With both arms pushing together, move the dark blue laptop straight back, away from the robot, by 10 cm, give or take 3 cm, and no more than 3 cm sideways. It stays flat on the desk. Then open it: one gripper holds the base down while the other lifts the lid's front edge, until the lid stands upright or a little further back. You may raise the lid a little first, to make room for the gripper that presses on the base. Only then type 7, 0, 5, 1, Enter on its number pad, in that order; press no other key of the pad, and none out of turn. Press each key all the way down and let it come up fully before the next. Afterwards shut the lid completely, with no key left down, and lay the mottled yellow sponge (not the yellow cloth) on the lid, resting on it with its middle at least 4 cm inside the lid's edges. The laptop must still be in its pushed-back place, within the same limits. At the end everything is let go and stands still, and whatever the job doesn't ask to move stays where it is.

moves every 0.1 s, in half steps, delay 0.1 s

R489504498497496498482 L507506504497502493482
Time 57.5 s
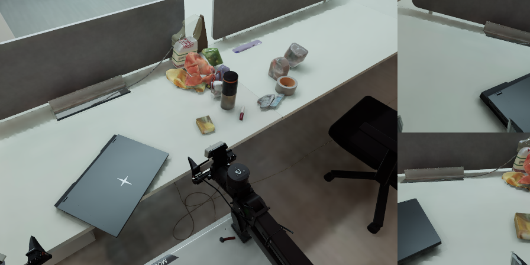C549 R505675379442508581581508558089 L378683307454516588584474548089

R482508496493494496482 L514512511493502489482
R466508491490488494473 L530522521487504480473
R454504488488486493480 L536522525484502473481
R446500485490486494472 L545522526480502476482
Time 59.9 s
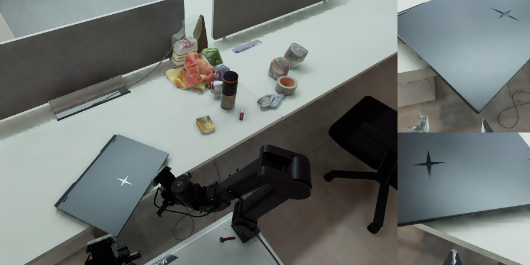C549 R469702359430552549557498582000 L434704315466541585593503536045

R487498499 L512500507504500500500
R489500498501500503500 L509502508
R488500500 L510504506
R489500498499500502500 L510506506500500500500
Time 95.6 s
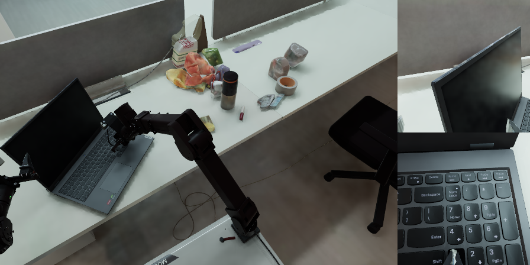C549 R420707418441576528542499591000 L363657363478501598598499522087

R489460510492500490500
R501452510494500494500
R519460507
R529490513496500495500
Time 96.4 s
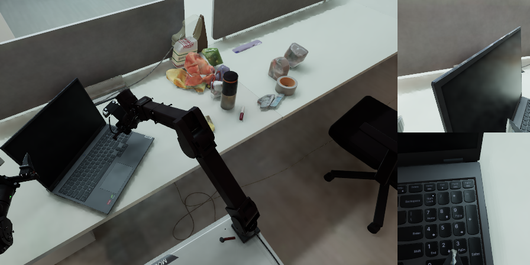C549 R424697426444578528544500590000 L363657363478501598598499522087

R505516503
R505520503
R505520508
R506520509
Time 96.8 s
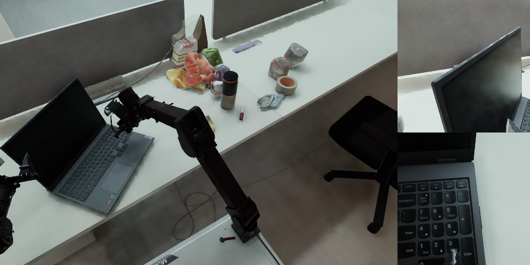C549 R425699426445579526543500590000 L363657363478501598598499522087

R507520511
R505516510
R502516504
R500512500
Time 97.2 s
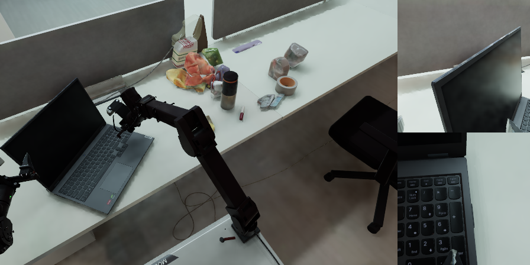C549 R426700429445579527544500590000 L363657363478501598598499522087

R498510499
R498510499
R498510499
R498510499
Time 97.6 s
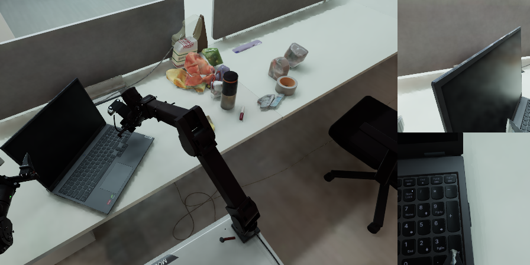C549 R427700429445579527544500590000 L363657363478501598598499522087

R498508499
R499510497
R501508498
R500504500
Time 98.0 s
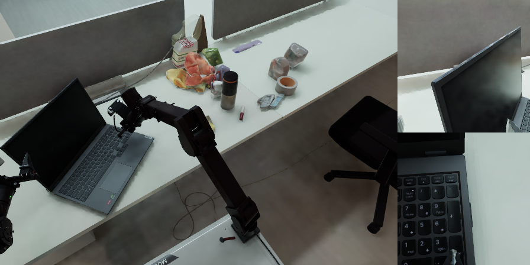C549 R426701429445579526543501590000 L363657363478501598598499522087

R500504500
R500504500
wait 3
R501504498
hold
hold
R502520501
R503538502
R503542499
R503536499
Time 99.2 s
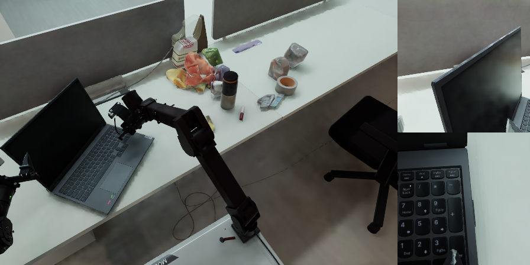C549 R427707428445580525543501590000 L363657363478501598598499522087

R503524499
R506524494
R512530491
R516536489497502493500
